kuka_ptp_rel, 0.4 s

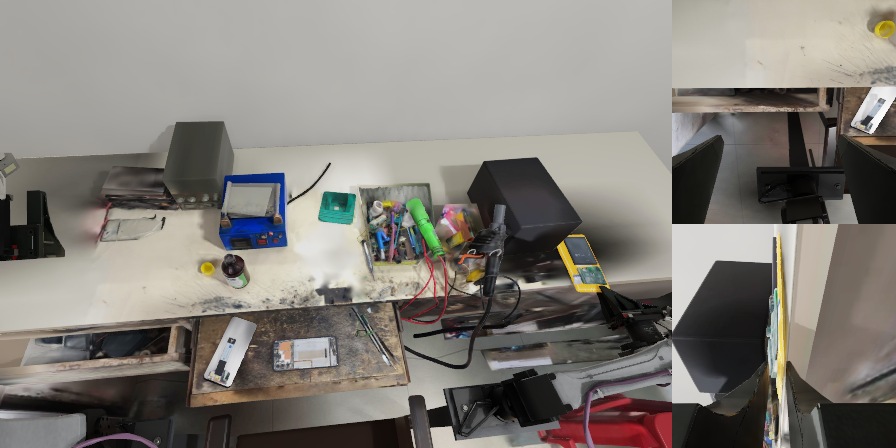R joints -82 142 60 65 -80 70, 225 -755 9, 100 -2 -5, -5 -4 -100, 12. L joints 12 86 111 -86 6 11, 281 448 304, 48 0 -88, 0 -100 0, 87. Camera -19 -11 814, 52 -8 -85, -9 -100 3

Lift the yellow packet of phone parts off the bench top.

R: PTP_REL {A1 0.02, A2 -0.23, A3 0.02, A4 -0.73, A5 0.05, A6 -0.24}
R: GRIP(7.5)
